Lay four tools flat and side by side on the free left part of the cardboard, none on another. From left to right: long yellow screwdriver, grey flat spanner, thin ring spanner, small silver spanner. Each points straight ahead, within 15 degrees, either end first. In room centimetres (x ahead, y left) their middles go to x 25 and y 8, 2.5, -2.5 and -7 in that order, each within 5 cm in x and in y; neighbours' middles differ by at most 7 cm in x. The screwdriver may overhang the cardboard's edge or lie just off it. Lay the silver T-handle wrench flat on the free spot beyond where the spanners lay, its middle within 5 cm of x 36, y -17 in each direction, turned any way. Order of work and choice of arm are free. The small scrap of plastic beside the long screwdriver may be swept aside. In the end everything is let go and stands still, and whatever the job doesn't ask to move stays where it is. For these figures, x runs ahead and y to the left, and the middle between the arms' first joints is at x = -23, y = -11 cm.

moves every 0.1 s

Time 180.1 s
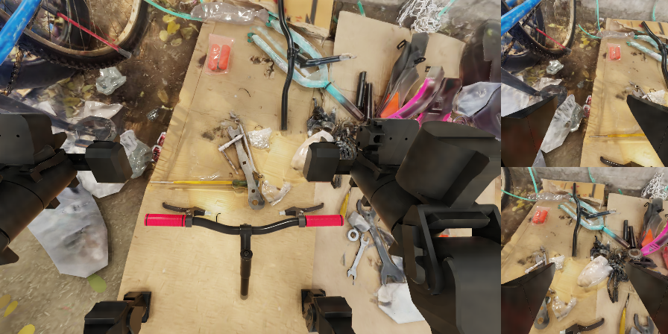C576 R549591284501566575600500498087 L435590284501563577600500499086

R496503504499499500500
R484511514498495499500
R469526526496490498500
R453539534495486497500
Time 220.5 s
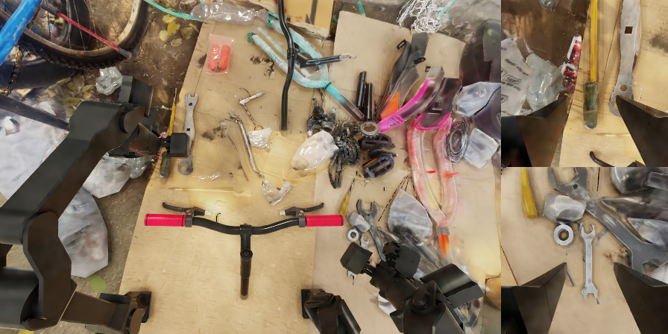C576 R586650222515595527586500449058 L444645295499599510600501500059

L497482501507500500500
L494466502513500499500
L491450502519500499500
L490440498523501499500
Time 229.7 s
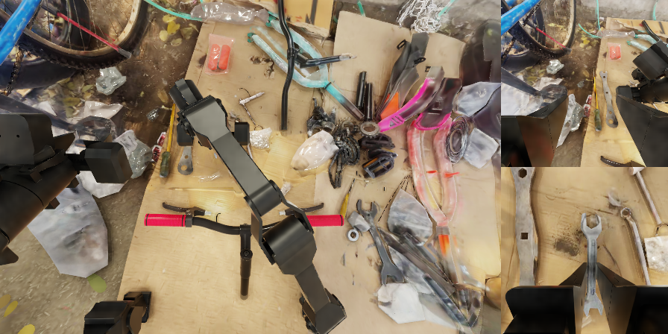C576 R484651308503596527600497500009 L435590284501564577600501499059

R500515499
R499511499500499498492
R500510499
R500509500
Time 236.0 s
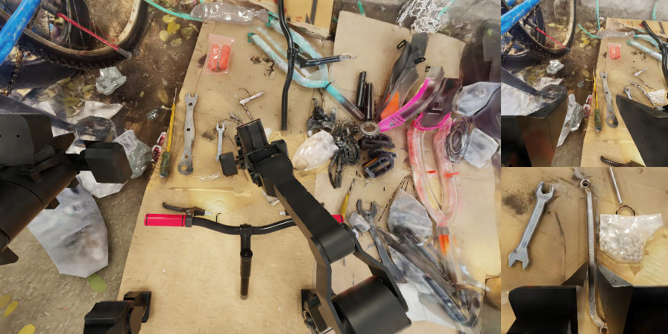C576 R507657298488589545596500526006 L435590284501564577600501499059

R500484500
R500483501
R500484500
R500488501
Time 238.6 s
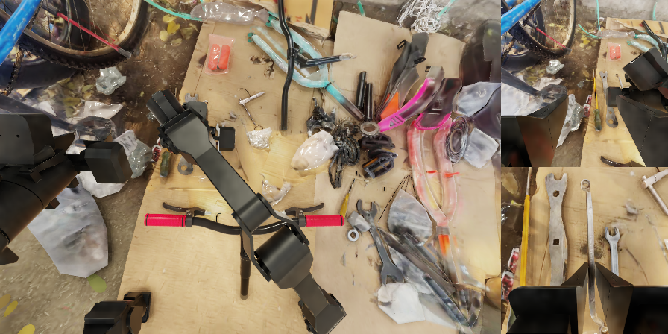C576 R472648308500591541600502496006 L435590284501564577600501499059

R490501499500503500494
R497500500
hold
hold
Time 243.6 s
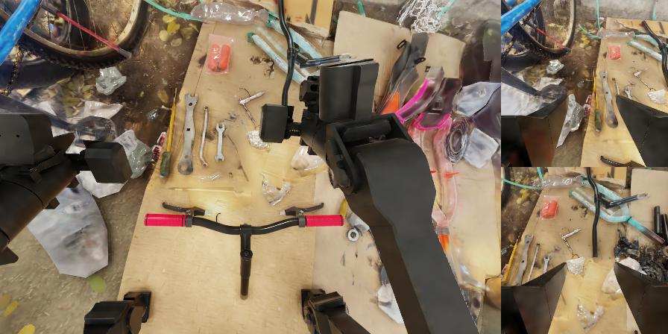C576 R534598298496575566600508498058 L435590284501564577600501499059

R545478465510500495500
R537484467508500495500
R527489472507500496500
R520493479505500497500
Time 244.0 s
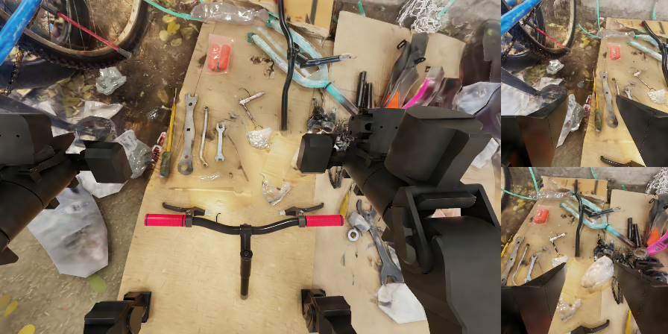C576 R547592286500567574600502498058 L435590284501564577600501499059

R511497487503500498500
R504499495
hold
hold
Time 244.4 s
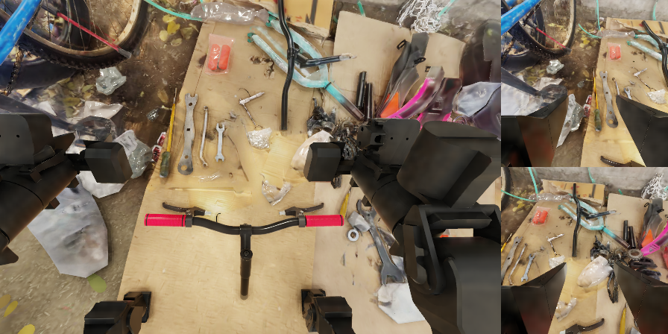C576 R549591284501566575600501499058 L435590284501564577600501499059

hold
hold
hold
hold
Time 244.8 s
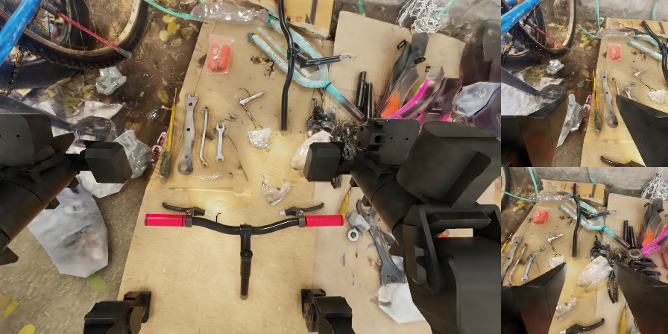C576 R549591284501566575600501499058 L435590284501564577600501499059

hold
hold
hold
hold
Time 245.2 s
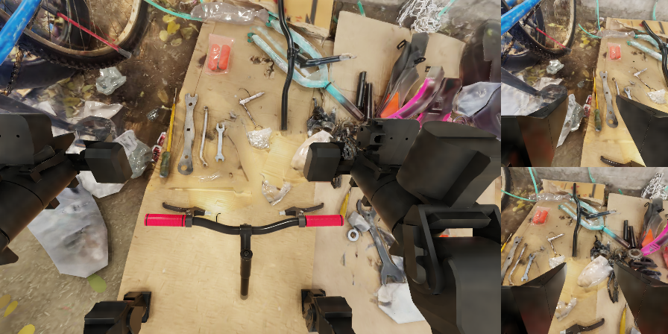C576 R549591284501566575600501499058 L435590284501564577600501499059

hold
hold
hold
hold
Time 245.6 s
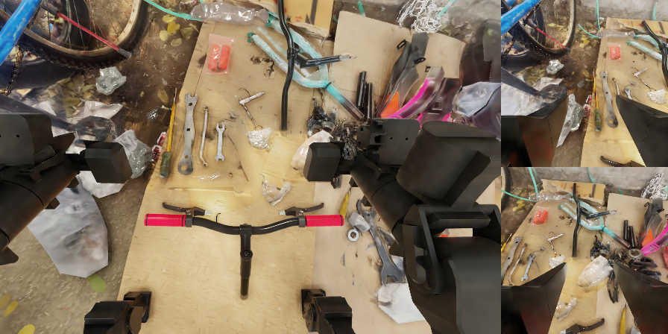C576 R549591284501566575600501499058 L435590284501564577600501499059

done
